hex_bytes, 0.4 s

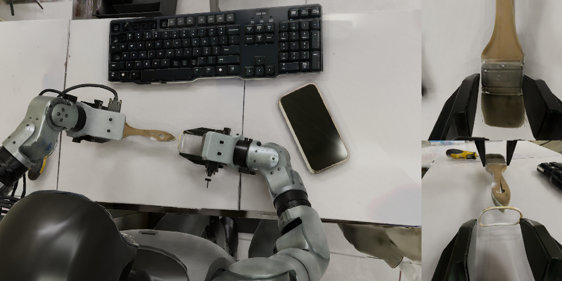R -240 819 56, -97 15 18, 19 5 98, 37. L -398 809 91, 17 98 -5, -19 -2 -98, 37. Camera 848, -23 97 7, 97 23 0

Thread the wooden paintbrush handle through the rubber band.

80080080080080080098D83881D7FC800800800B35
